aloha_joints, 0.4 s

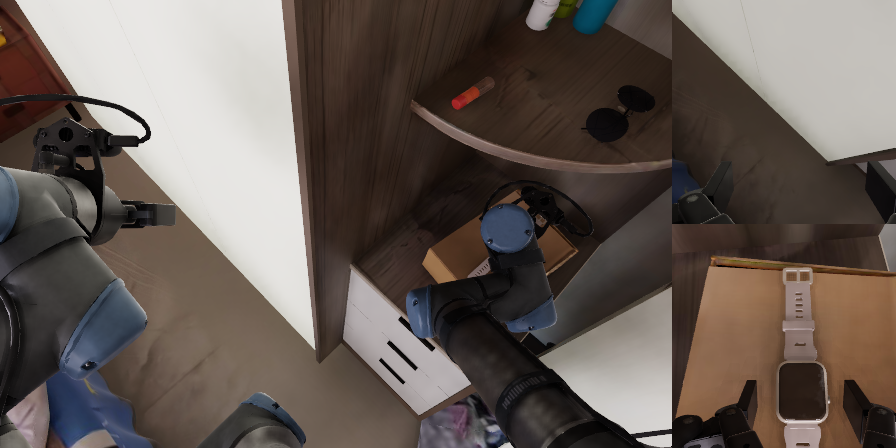R joints -77 -92 -134 -28 63 57, 491 -375 115, 34 -39 -86, -76 -65 -1, 61. L joints -45 -54 -111 -84 70 40, 379 284 414, 48 -1 -88, 0 -100 1, 88. Camera 61 7 996, 47 -1 -88, 1 -100 2
[-0.790, -0.943, -1.946, -1.458, 1.219, 0.698, 1.00, -1.350, -1.598, -2.339, -0.488, 1.099, 1.001, 0.70]

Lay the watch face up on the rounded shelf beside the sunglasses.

[-0.790, -0.943, -1.946, -1.458, 1.219, 0.698, 1.00, -1.355, -1.610, -2.335, -0.488, 1.103, 0.996, 0.02]
